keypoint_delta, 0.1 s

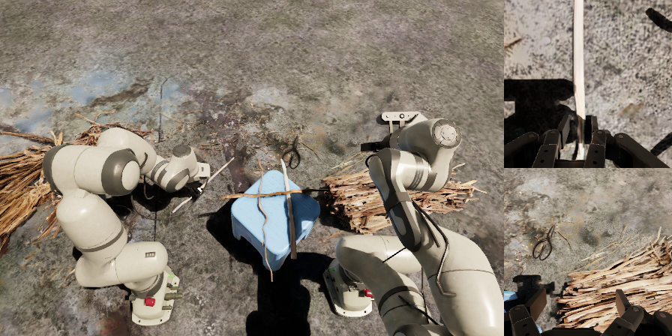R 442 804 556, 0 87 49, 100 -1 2, 88. L -262 1193 574, -1 100 0, 77 1 -64, 32. Camera 1213, 0 86 51, 100 -1 0

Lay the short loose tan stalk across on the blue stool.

L500503501476500521526500480
